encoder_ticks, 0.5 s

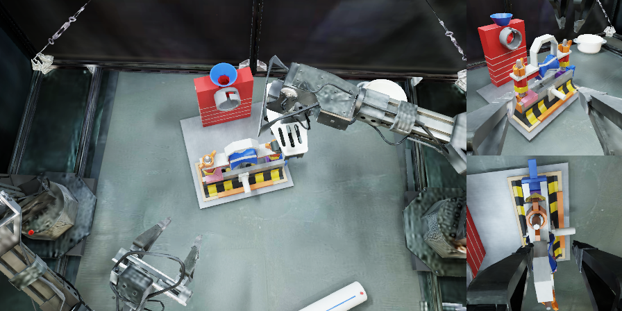R joints -20 15 -14 2 90 148, 136 -52 206, -3 -1 -100, -98 -22 3, 36. L joints -46 14 27 74 101 -136, -57 126 210, 89 -46 -7, -46 -89 4, 59. Camera -180 24 943, 36 2 -93, 5 -100 0
1818,2219,1884,2072,3070,3732,36,1521,2202,2357,2886,3199,500,59

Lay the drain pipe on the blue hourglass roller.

1870,2204,1908,2092,3088,3520,43,1521,2202,2357,2886,3199,500,60
